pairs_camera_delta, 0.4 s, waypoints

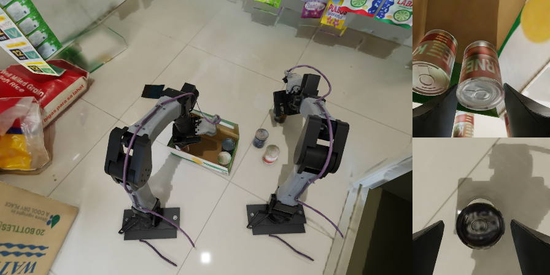R 334 -122 1001, -12 -20 97, 98 -17 8, 82. L -94 10 913, 17 50 85, 1 86 -51, 53. Camera 900, -2 -48 -88

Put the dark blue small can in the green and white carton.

R: position x=+1 y=-1 z=-1 rotation rx=+0.0 ry=+0.1 rz=-0.3 grip=+1 | L: position x=-9 y=+3 z=+9 rotation rx=+1.2 ry=-0.2 rz=-1.0 grip=-13
